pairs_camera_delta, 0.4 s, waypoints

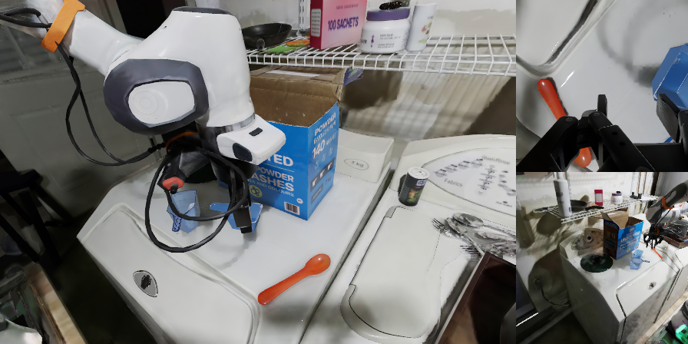R -25 89 492, 11 81 58, -10 -57 82, 47. Camera 442, -9 -82 -57

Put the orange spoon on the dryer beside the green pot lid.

position x=+90 y=+43 z=-60 rotation rx=-2.8 ry=-19.8 rz=-11.7 grip=-1
